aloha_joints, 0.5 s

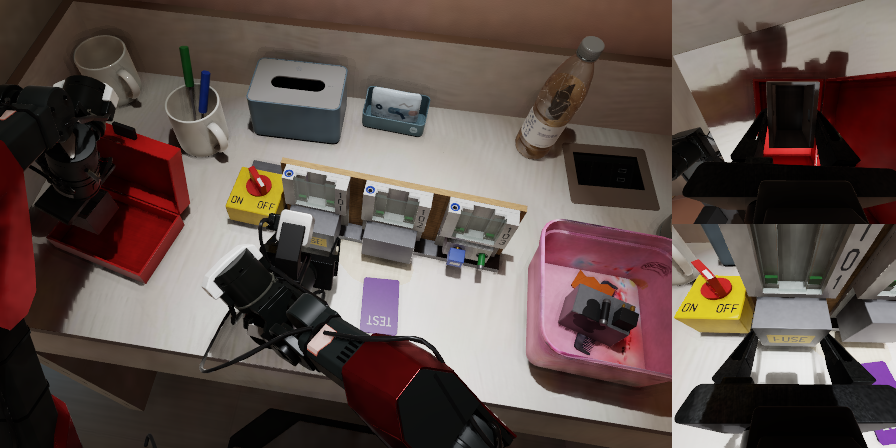R joints 61 149 -118 18 -52 41, 386 104 40, 90 -1 -43, -1 -100 0, 75. L joints 4 124 -99 61 21 -68, 358 445 73, 8 40 -91, 98 -19 0, 53. Camera 46 -7 692, 49 10 -86, 21 -98 0
[0.075, 2.159, -1.730, 1.070, 0.359, -1.191, 0.52, 1.065, 2.596, -2.058, 0.311, -0.901, 0.710, 0.74]

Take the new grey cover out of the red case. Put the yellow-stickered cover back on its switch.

[0.075, 2.159, -1.730, 1.070, 0.359, -1.191, 0.12, 1.036, 2.627, -2.118, 0.320, -0.886, 0.683, 0.34]
